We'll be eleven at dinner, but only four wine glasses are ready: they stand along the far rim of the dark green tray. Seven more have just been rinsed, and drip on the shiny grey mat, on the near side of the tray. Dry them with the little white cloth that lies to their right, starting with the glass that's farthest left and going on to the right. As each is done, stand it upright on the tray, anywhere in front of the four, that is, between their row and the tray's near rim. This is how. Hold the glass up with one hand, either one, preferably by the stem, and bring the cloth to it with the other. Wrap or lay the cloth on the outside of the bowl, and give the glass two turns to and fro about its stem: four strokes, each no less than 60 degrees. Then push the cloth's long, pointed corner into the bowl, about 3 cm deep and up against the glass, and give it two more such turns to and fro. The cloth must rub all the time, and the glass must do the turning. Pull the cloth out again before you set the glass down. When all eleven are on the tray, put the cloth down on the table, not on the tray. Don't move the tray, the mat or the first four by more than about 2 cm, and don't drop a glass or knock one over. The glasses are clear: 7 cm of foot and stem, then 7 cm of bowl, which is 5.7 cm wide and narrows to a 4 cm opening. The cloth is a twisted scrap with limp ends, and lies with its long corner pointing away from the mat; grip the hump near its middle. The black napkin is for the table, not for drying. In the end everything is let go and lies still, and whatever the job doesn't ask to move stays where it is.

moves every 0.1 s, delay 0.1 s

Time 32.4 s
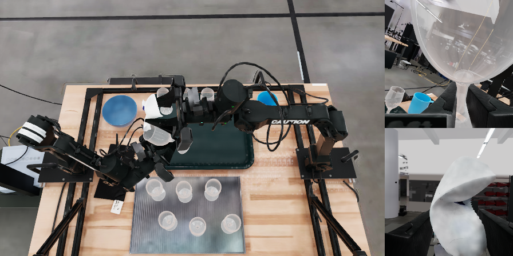C565 R472632326404477486486498599040 L488682331579476557546460420008

R499514499
R499514500
R499512501
R500510501
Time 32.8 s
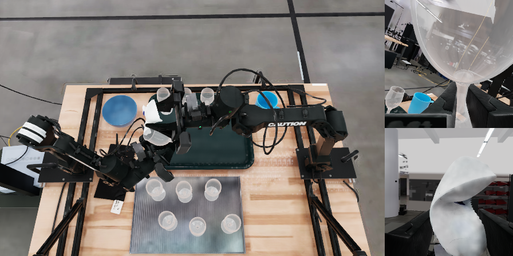C565 R471638326404478486486498599040 L488682331579476557546461420008

R500509500
R500508500
R500508500
R500506500
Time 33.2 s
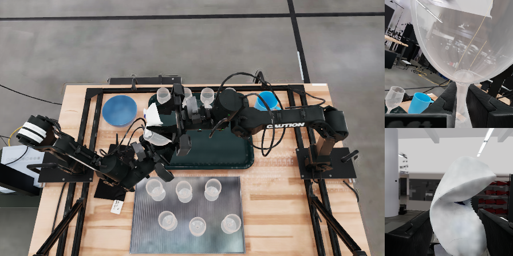C565 R471642326404478486486498599040 L488682331579476557546461420008

R500506500
R499505500
R498504500
R497504500
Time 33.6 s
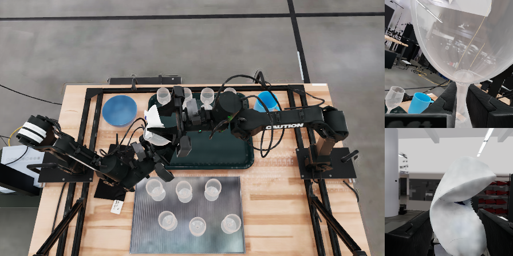C565 R471644326404477486486498599040 L488682331579476557546461420008

R497504500
R497504500
R497505500
R498504500
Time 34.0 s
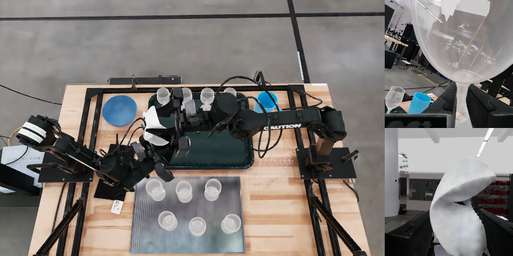C565 R470645326404477486486498599040 L488682331579476557546461420008

R499502500 L500500499506506499493
L500500499512512499493
L501499498515515500493
L501499497515515500493
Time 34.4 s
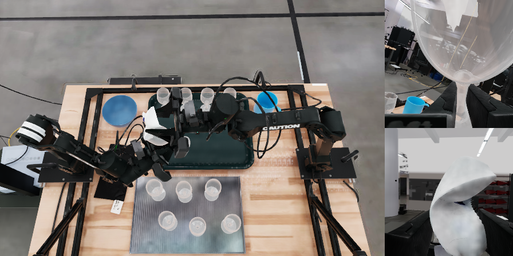C565 R470646326404477486486498599040 L488682331583472549539466414008

L501499497515516500493
L500500498515516500493
L500499497515515499493
L500500497515515499493
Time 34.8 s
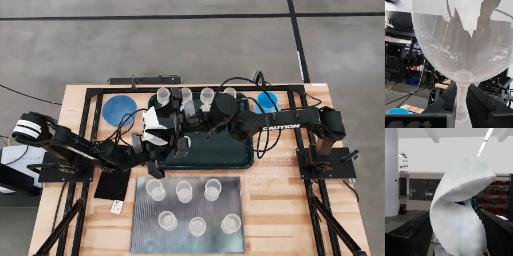C565 R470646326404477486486498599040 L489681330591465520517487402008

L500499497515516499493
L500500497515516500493
L500499497515515500493
L500499496515515500493
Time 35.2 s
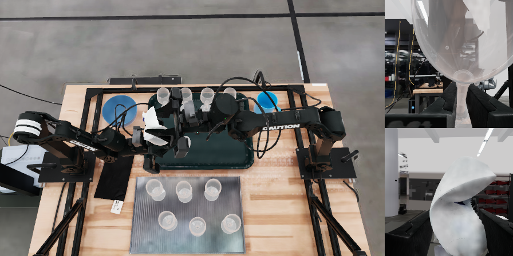C565 R470646326404477486486498599040 L489681329593463492494507400008

L500499497515516500493
L500501496515516500493
L500501497515516500493
L500501497515515500493
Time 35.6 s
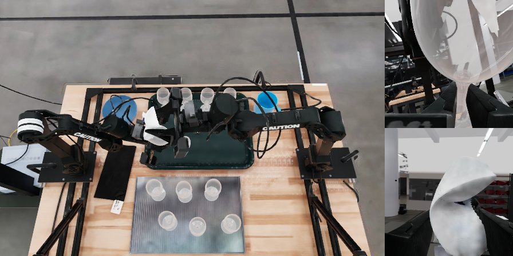C565 R470646326404477486486498599040 L489681328588467465473526407008

L499500498515516500493
L500501498515515500493
L500500499503503500493
L501500500491491500493
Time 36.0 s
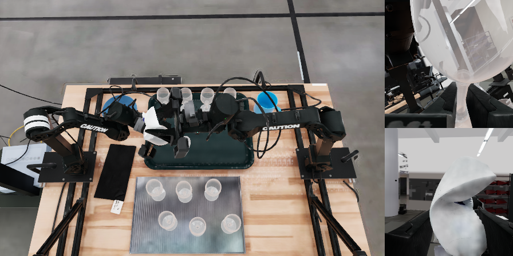C565 R470646326404477486486498599040 L489681327579476444456542420008

L501500502485485500493
L501500503485484500493
L500500502485485500493
L500500503485485500493
